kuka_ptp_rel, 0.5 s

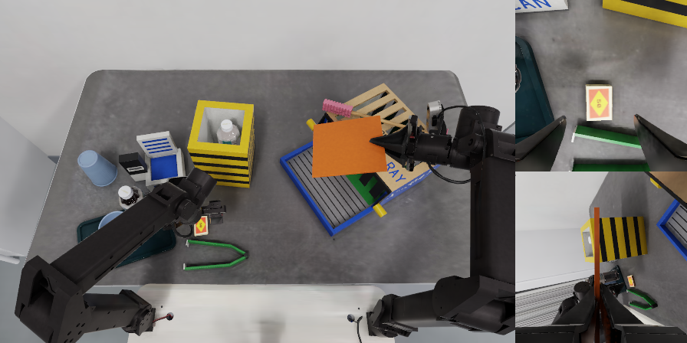R joints -15 89 92 -70 -67 22, 349 -237 321, 39 84 -38, -17 -34 -93, 4. L joints -32 84 56 -52 -7 -38, 245 174 83, 17 1 -99, 13 -99 1, 71. Camera 2 8 893, 43 1 -90, 2 -100 0

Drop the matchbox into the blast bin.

R: GRIP(0.0)
L: PTP_REL {A1 -0.02, A2 4.58, A3 -7.55, A4 11.89, A5 -0.39, A6 -0.46}
L: GRIP(69.9)
